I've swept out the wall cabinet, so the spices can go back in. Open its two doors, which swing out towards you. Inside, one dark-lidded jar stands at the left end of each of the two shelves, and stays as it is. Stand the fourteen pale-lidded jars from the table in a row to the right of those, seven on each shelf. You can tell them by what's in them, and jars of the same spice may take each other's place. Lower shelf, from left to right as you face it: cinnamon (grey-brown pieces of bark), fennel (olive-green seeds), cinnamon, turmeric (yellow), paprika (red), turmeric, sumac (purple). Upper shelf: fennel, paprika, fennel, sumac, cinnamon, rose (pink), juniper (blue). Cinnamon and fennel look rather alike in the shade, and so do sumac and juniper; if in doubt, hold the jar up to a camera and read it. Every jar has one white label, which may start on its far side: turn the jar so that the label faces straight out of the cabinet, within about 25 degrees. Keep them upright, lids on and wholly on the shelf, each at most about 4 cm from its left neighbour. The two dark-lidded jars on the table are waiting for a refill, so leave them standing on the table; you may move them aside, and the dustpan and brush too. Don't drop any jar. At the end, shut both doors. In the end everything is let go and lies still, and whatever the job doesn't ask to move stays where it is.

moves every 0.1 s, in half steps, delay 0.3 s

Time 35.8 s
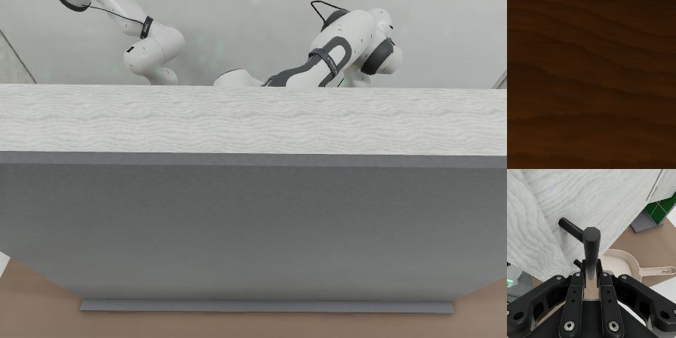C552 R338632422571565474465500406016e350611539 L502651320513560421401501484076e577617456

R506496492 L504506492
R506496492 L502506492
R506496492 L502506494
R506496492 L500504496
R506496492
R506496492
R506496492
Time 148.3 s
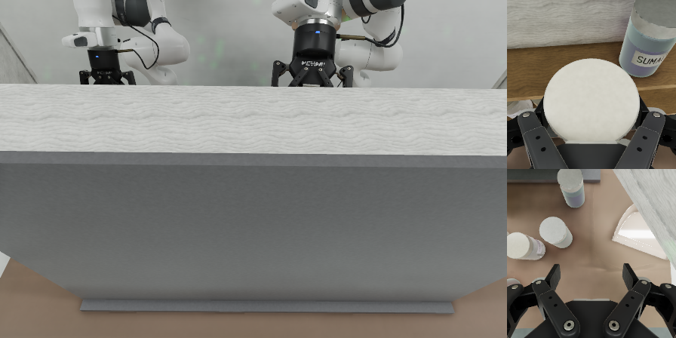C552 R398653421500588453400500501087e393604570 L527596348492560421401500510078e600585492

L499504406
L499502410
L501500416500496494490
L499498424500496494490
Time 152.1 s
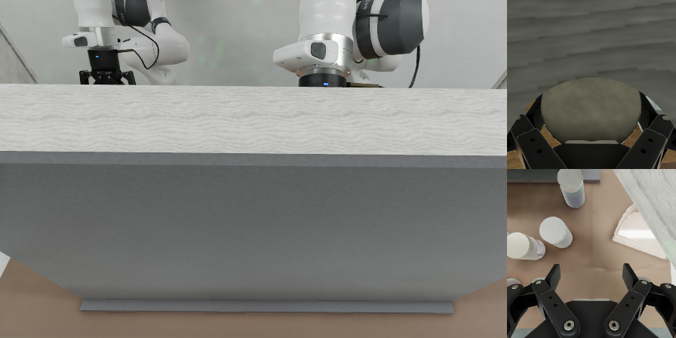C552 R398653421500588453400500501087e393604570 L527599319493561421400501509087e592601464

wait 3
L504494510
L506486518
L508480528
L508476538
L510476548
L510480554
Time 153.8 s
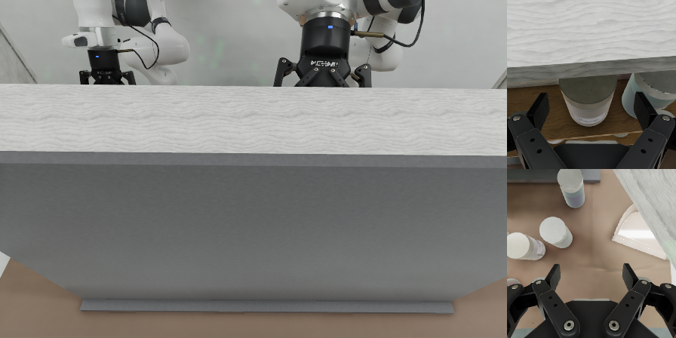C552 R398653421500588453400500501087e393604570 L528584334491559419401499510087e596591478

L619630611538516490500
L621632615538518490500
L621630619536518490500
L619628621536520490500
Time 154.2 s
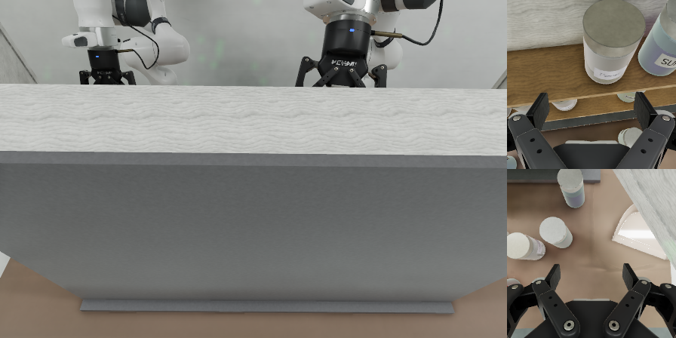C552 R398653421500588453400500501087e393604570 L539595346489571430401499515087e602585491

L615624625536522490500
L611622625536524490500
L607618623534526492500
L603616621534528492500
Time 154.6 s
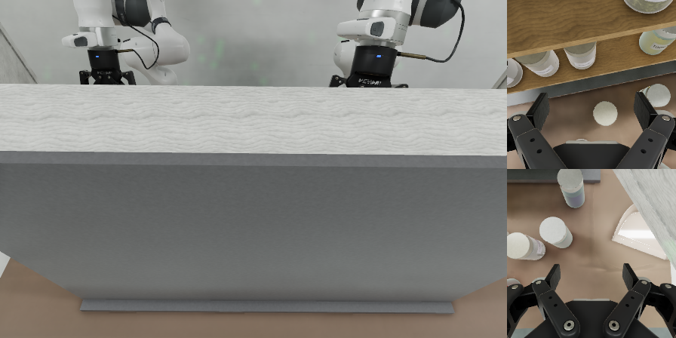C552 R398653421500588453400500501087e393604570 L559616360488584447403501523087e606582506

L601614621532530494500
L599612621530532494500
L597610621528534494500
L595608621526536494500
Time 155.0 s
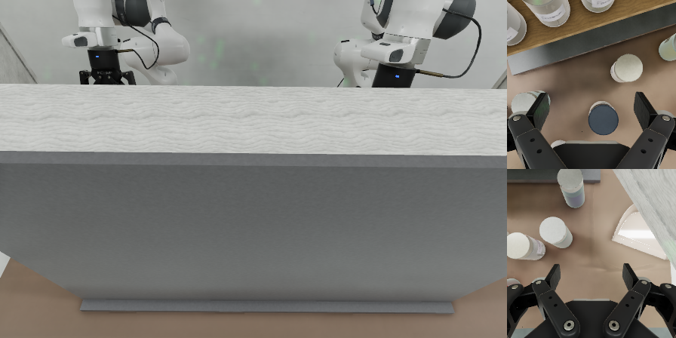C552 R398653421500588453400500501087e393604570 L577633374490592463406503533087e609581516

L593604621524538496500
L593604621524540496500
L595602619522542494500
L597600617520542492500
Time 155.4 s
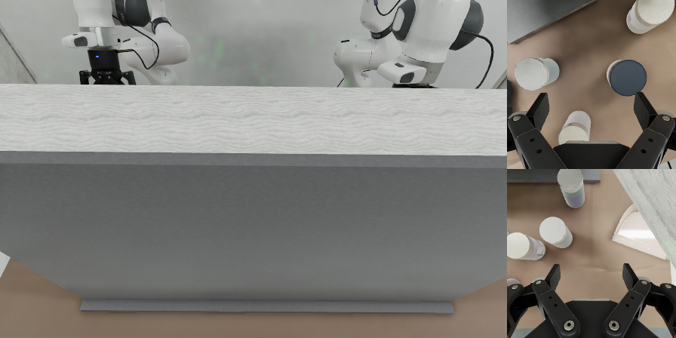C552 R398653421500588453400500501087e393604570 L592648386492597476411503545087e611582521

L601598617518544490500
L603596617516546488500
L597590611514546490500
L591584605512544490500
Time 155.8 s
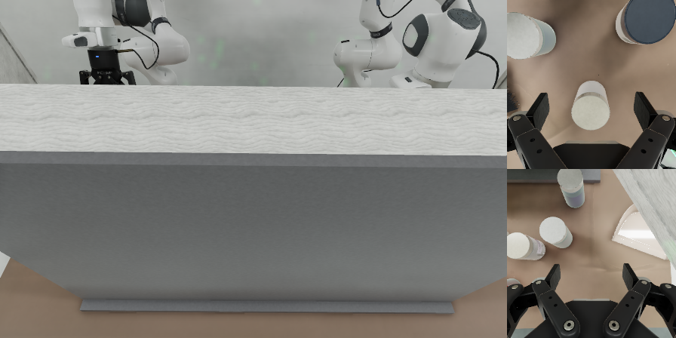C552 R398653421500588453400500501087e393604570 L608665400493599489421501561087e614582527

L573568585506538494500
L556554570502534496500
L530530546500524498500
L512512530498516500500
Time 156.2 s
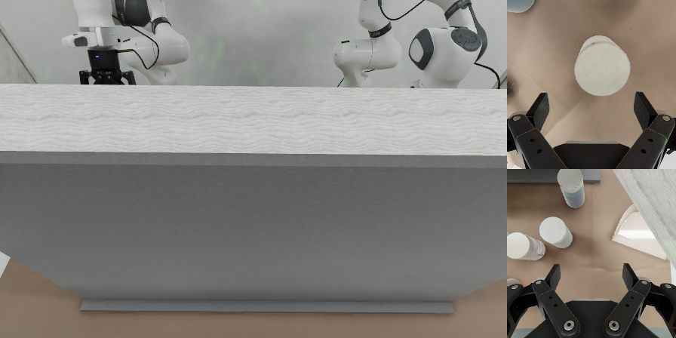C552 R398653421500588453400500501087e393604570 L626681416500600501436499577087e615583531

L502498516496512500500
L500494510496510502500
L498494510496508502500
L498494510496508502500
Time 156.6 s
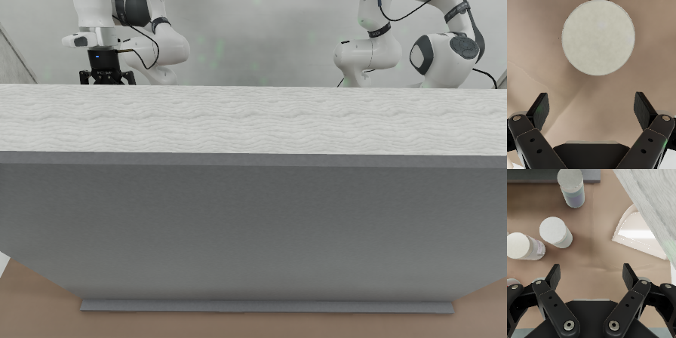C552 R398653421500588453400500501087e393604570 L630685420501600502441499581087e616584533

L498496510496506502500
L498498510
L500498506
hold
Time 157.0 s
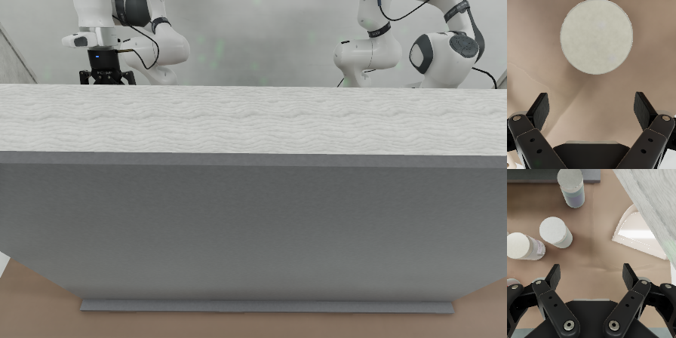C552 R398653421500588453400500501087e393604570 L630685421501600501443499582087e616584534

hold
hold
L498502496
L498502496
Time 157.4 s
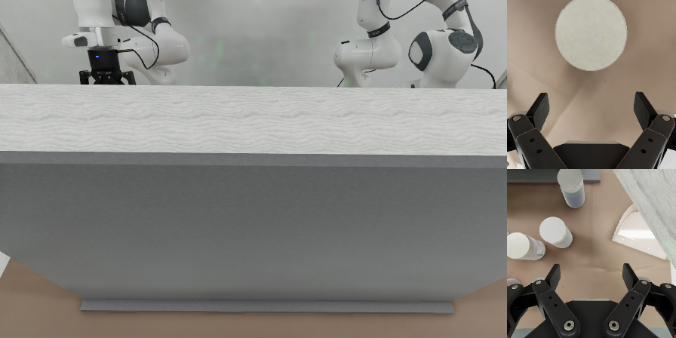C552 R398653421500588453400500501087e393604570 L630684422501600500444501583087e615585537

L498502496
L498502496
L498502496
L498502496
L498502496
L498502496
L498502496
L498502496
L498502496
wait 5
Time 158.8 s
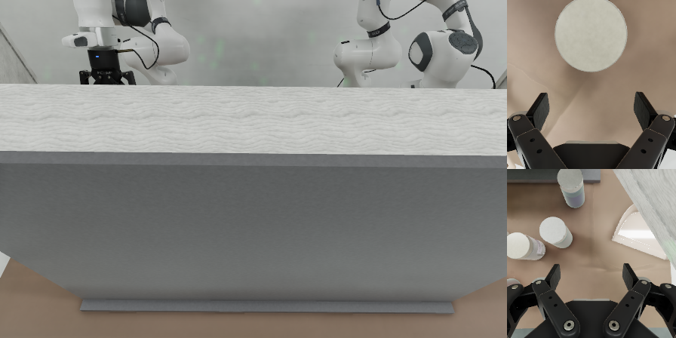C552 R398653421500588453400500501087e393604570 L630685422500600500444500583087e615584537

hold
hold
hold
hold
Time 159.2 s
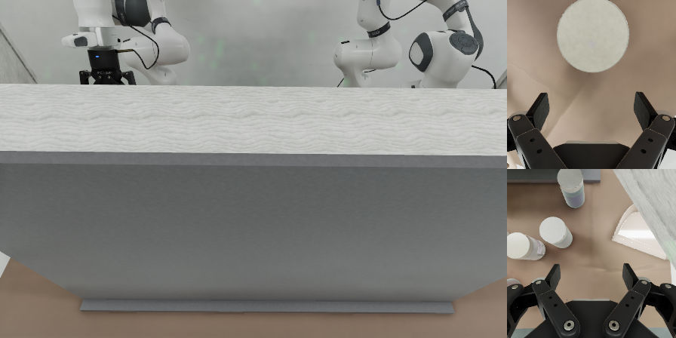C552 R398653421500588453400500501087e393604570 L630685421500600500444500583087e615584536

L494522500
L490544496
L484564492
L478578488
L468570482
L462556476
L458540474
L458528474
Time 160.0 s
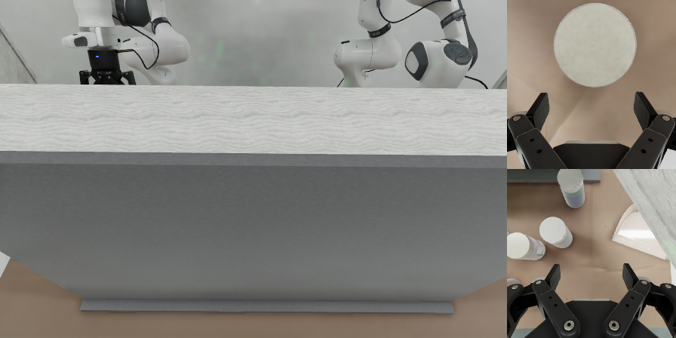C552 R398653421500588453400500501087e393604570 L628692420500600500445500583087e616583531

L460520476
L462514478
L472508484
L482506490
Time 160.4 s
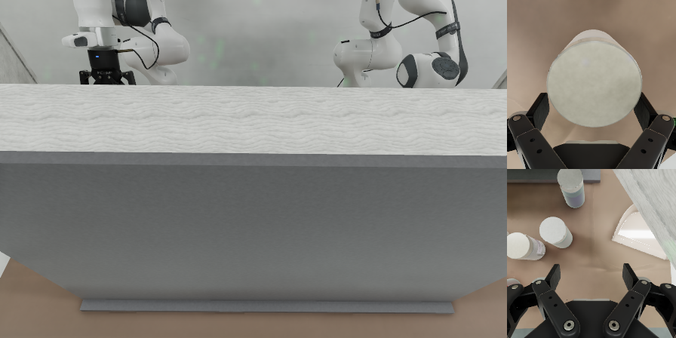C552 R398653421500588453400500501087e393604570 L623699416500600501446499584087e615582525

L492502494
L496500496
L496500498
L496500498
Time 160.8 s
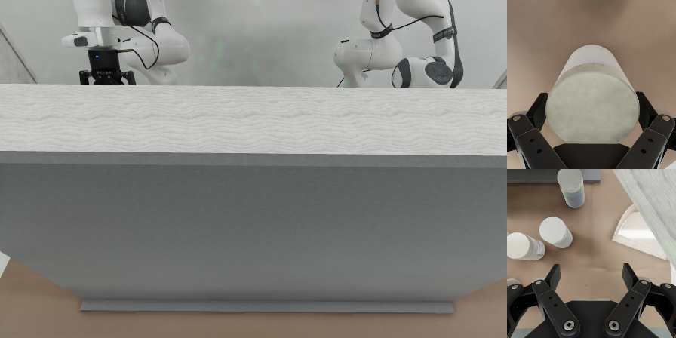C552 R398653421500588453400500501087e393604570 L619700415500600501446499584087e615582522

L496500498
L496500500
hold
hold
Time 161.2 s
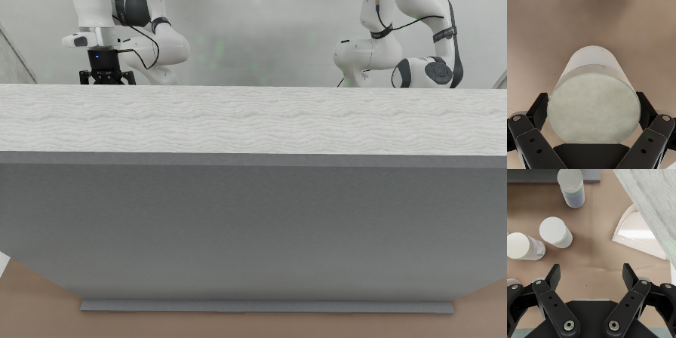C552 R398653421500588453400500501087e393604570 L619700414500600500445500583087e615582521

hold
hold
hold
L502502502500500500460
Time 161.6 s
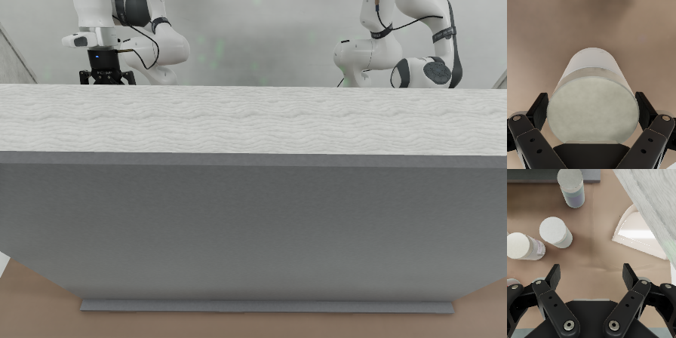C552 R398653421500588453400500501087e393604570 L618700414500600500444500583087e615582521

L500502502500500500460
L502502502500500500460
L502502502500500500460
L502502502500500500460
L502502502500500500460
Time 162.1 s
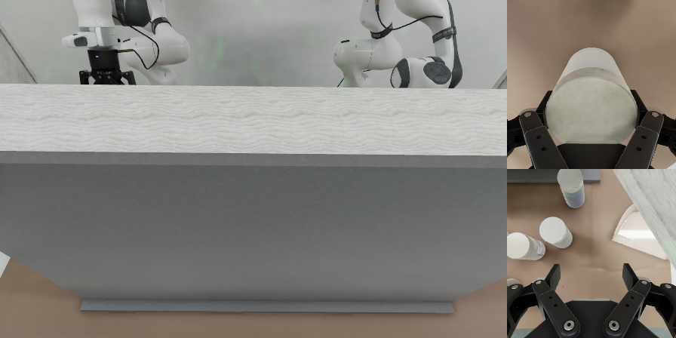C552 R398653421500588453400500501087e393604570 L618700414500600500444500583076e615582521

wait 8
L500474502
L500446502
L500402502
L500360502
L498324500
L492308500496498500490
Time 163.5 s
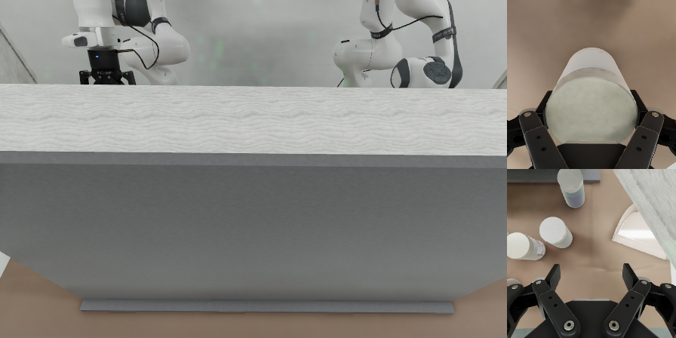C552 R398653421500588453400500501087e393604570 L618699414500600501444500583076e615582522

L476322498498490498490
L460340496498484498490
L434378488500474500490
L414408483500466500490
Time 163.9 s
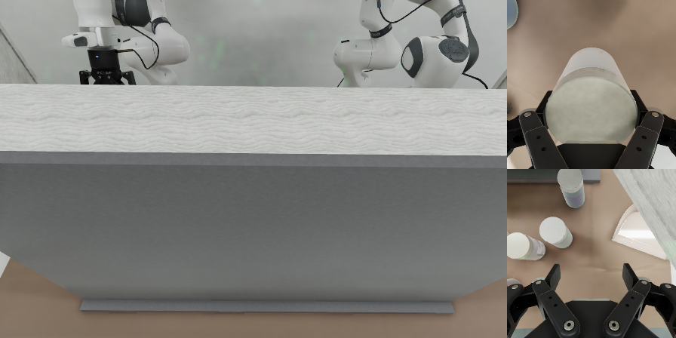C552 R398653421500588453400500501087e393604570 L619681413500600501443499582076e615582528

L384440473502454502490
L362462463502444502490
L344478453504434502490
L332486443504428502490
